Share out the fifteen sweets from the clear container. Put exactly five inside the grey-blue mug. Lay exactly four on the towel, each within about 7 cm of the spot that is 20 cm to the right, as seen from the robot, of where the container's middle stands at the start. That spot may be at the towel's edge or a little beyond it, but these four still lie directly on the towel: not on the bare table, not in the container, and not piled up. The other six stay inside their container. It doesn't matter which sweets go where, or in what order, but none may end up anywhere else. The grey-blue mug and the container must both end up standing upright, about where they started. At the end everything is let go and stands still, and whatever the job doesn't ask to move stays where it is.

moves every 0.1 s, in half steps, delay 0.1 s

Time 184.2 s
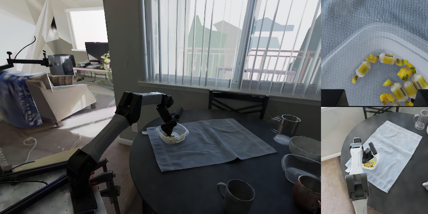C523 R515641471550586490467508406026

hold
R498498500500500500495
R500496500500500500495
R500496500500500500495
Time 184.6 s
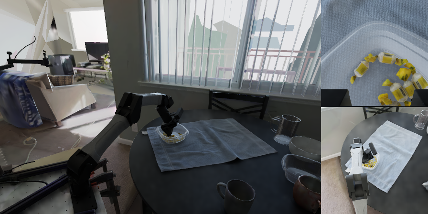C523 R515642471550586490467507406020

R500496500500500500495
R498496500500500500495
R498498498498500500495
R498498498498500500495
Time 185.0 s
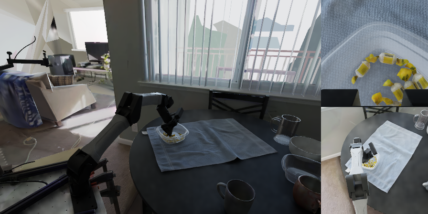C523 R516642471550586490467508406012

R498498498498500500495
R496500496498500502495
R496502494498500502495
R496502494498500502495
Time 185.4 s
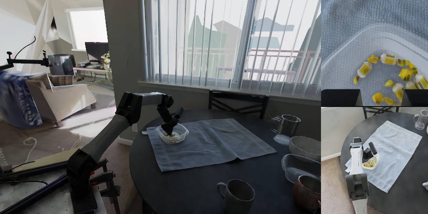C523 R516641472550586490467509406011

R496502496498500502508
R496502496
R498502496
hold
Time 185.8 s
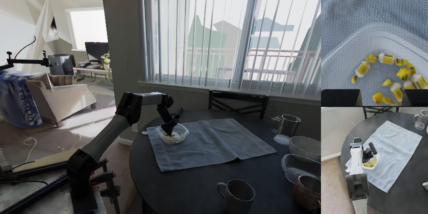C523 R515641471550586490467507406011

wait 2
R505456510508500494500
R511410519517500489500
R515366523525500483500
R519320527531500480500
R517330525531500480500
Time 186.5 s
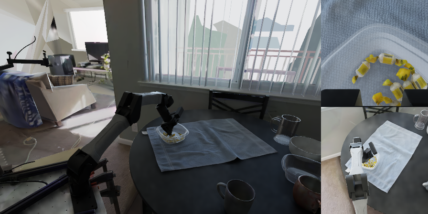C523 R516638471551586491467509406011

R525324511529500479500
R534332494527498481500
R546368468517498489500
R559394447510496493500
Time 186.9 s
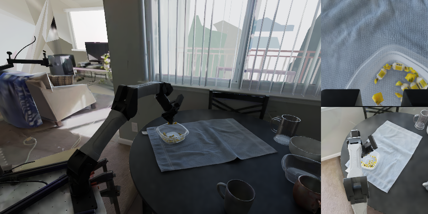C523 R518620474557582500469521407011

R568418427502496496500
R568432419498494498500
R558434421498490500500
R550432427498488500500
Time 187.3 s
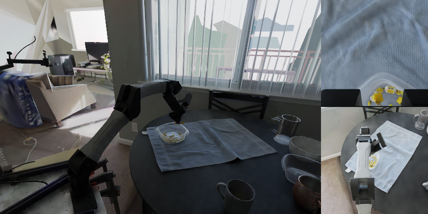C523 R529616464556583498467520408011

R544428428500486500500
R544426424500486498500
R544422422500486498500
R542424420500488498500
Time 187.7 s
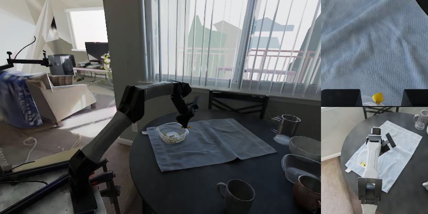C523 R537616452552585496469515406011

R540430418500488498500
R536432418498486498500
R534430418500486498500
R532428416500486498500
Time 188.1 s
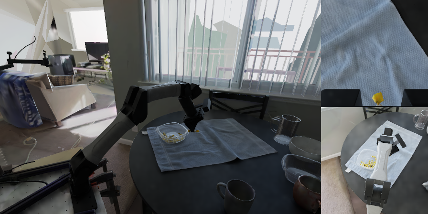C523 R544615440550587495471511405011

R531430413498486498500
R529430411498486496500
R527426413500486496500
R524424415500486494500
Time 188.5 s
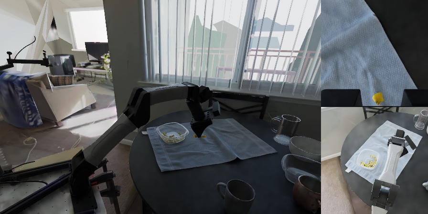C523 R550614426546588494473507404011

R523426411500486494500
R521428411500486494500
R517432409498486496500
R513436409498486496500
